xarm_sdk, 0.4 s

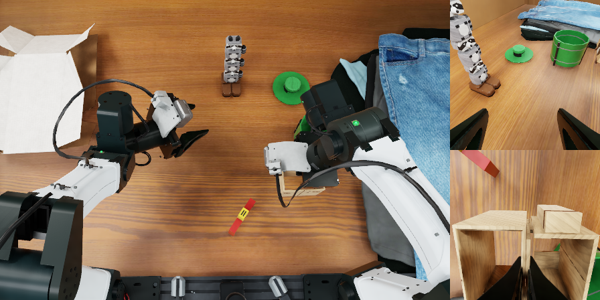R 237 -138 134, 6 16 -98, 100 4 6, 6. L 348 73 124, 43 -84 -34, -89 -45 -1, 62. Camera 29 35 866, 32 -3 -95, -1 -100 2
right.set_servo_cartesian([237.3, -137.6, 134.1, 176.3, -9.3, 92.7])
right.set_gripper_position(54)
left.set_servo_cartesian([347.7, 73.2, 124.0, -178.7, -70.1, -64.5])
left.set_gripper_position(574)

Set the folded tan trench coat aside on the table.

right.set_servo_cartesian([225.7, -156.2, 97.5, 176.8, -9.3, 91.3])
right.set_gripper_position(0)
left.set_servo_cartesian([460.0, 66.1, 129.2, -168.9, -78.3, -86.2])
left.set_gripper_position(530)
